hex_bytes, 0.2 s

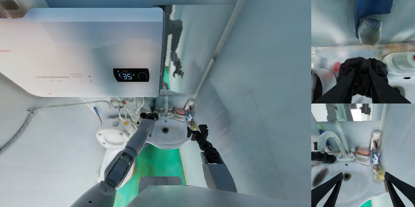R 291 620 297, -3 36 93, 100 3 2, 89. L -33 839 559, 3 72 69, 100 0 -5, 29. Base. Camera 1021, 0 75 66, 100 0 0

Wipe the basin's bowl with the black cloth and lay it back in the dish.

80080080080080080001F80080080080080080081F800800800
